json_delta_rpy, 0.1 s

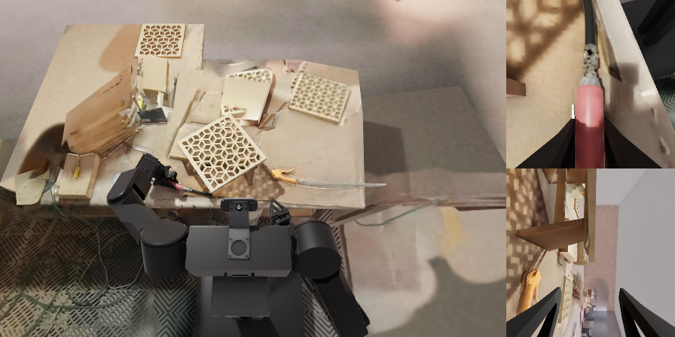R 253 -108 196, 90 43 0, 1 0 100, 59. L 417 345 20, -18 -55 -81, -95 30 1, 27. Camera -183 -41 1359, 46 1 -89, 1 -100 -1

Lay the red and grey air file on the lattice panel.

{"right": {"grip": 0.60}, "left": {"position": {"x": -8.3, "y": 6.4, "z": 15.7}, "grip": 0.00}}
